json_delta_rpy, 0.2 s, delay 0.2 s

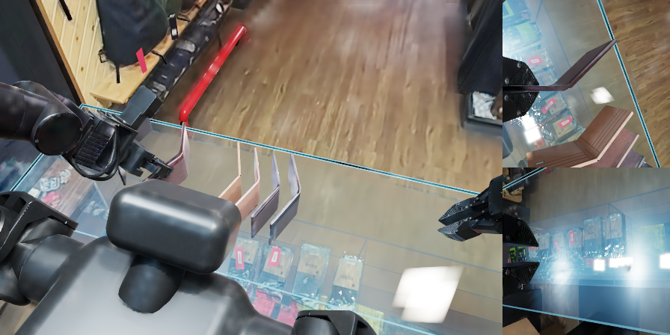R 384 -402 173, -1 44 -90, -100 -2 0, 19. L 330 202 125, 47 -17 -86, -34 -94 0, 5. Camera -121 -193 852, 57 23 -78, 38 -93 0

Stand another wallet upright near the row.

{"right": {"grip": 0.19}, "left": {"position": {"x": 3.1, "y": -5.2, "z": -22.7}, "rotation": {"roll": 0.2, "pitch": 0.3, "yaw": 0.0}, "grip": 0.00}}
